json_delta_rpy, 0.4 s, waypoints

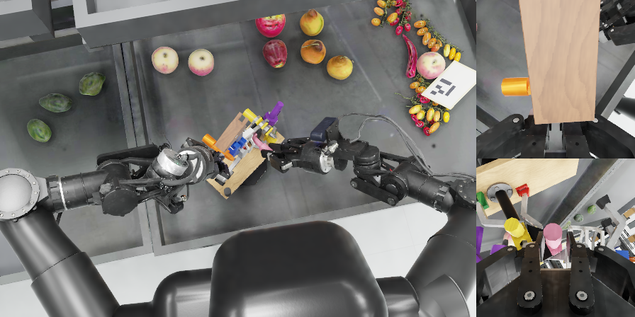R 364 -75 233, 34 74 -58, -57 66 50, 31. L 333 56 328, 28 -34 -90, -75 -66 1, 10. Camera 95 30 1314, 23 -2 -97, -9 -100 0

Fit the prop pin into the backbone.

{"right": {"position": {"x": -0.2, "y": -0.1, "z": -0.2}, "rotation": {"roll": -0.1, "pitch": 0.0, "yaw": 0.0}}, "left": {"position": {"x": -5.8, "y": 8.9, "z": -13.4}, "rotation": {"roll": -2.8, "pitch": -3.0, "yaw": -0.4}, "grip": 0.00}}
